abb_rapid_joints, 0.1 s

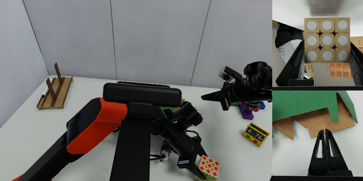R joints -5 108 -84 38 57 -60, 378 -229 152, 32 81 -49, 93 -36 0, 0. L joints -66 136 -113 27 -30 -144, 158 -208 63, -26 -72 -65, 94 -35 1, 55. Camera -154 -37 593, 77 10 -63, 13 -99 0
T_ROB_R: MoveAbsJ [-4.6,108.5,-83.8,37.8,57.5,-60.4], vmax, fine, tool0;
T_ROB_R: g_MoveTo 0.0;
T_ROB_L: MoveAbsJ [-66.0,135.9,-113.4,26.6,-29.5,-144.3], vmax, fine, tool0;
T_ROB_L: g_MoveTo 55.1;

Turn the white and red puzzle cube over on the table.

T_ROB_L: MoveAbsJ [-66.1,136.2,-111.1,24.1,-29.8,-144.7], vmax, fine, tool0;
T_ROB_L: g_MoveTo 49.0;
